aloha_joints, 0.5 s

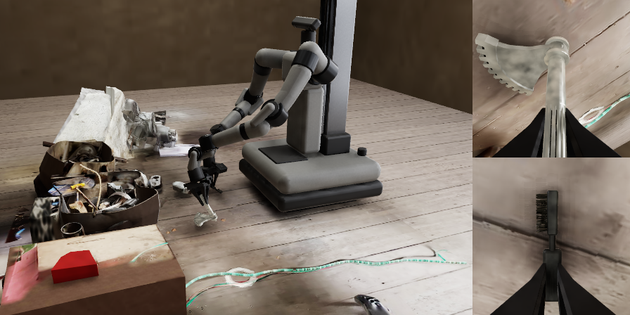R joints -4 44 -36 -103 -47 10 -69, 356 -161 35, -7 14 -99, 95 33 -2, 10. L joints -37 10 -53 -57 -66 6 -92, 483 152 106, -15 47 -87, -81 45 38, 16. Camera 919 1696 875, -32 -88 -34, -94 35 0
[-0.642, 0.172, -0.927, -1.003, -1.144, 0.105, -1.599, 0.18, -0.065, 0.767, -0.636, -1.801, -0.822, 0.180, -1.197, 0.11]

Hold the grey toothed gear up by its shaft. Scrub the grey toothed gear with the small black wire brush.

[-0.668, 0.107, -0.963, -0.858, -1.113, 0.101, -1.527, 0.50, -0.067, 0.727, -0.636, -1.745, -0.851, 0.155, -1.176, 0.43]
